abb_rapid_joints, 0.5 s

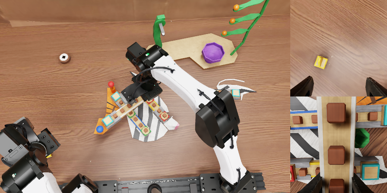R joints 38 129 114 -77 -13 -88, 331 39 106, -11 17 -98, 82 57 0, 31. L joints 42 46 45 -59 4 4, 164 378 184, 41 28 -87, 57 -82 0, 60. Camera 44 46 888, 34 -2 -94, -6 -100 0
T_ROB_R: MoveAbsJ [38.0,129.1,114.2,-77.0,-13.1,-87.9], vmax, fine, tool0;
T_ROB_R: g_MoveTo 31.1;
T_ROB_L: MoveAbsJ [41.5,45.6,44.9,-58.7,3.5,4.5], vmax, fine, tool0;
T_ROB_L: g_MoveTo 59.6;

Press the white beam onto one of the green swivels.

T_ROB_R: MoveAbsJ [38.8,128.3,113.6,-77.6,-12.4,-87.8], vmax, fine, tool0;
T_ROB_R: g_MoveTo 0.0;
